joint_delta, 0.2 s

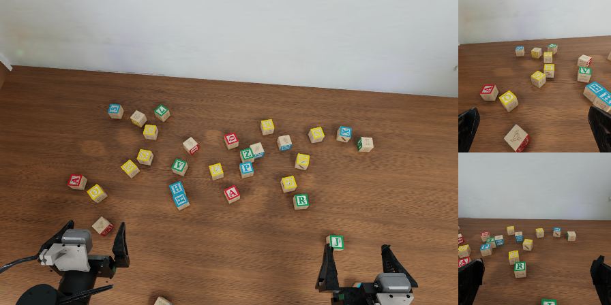R joints 3 1 2 -4 -3 2, 243 -230 194, 99 9 -7, 9 -100 -4, 104. L joints 9 9 0 -6 4 5, 244 276 139, 96 9 -27, 8 -100 -6, 104. Camera 152 -12 747, 43 5 -90, 10 -99 -1

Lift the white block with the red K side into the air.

L583595543483589640487
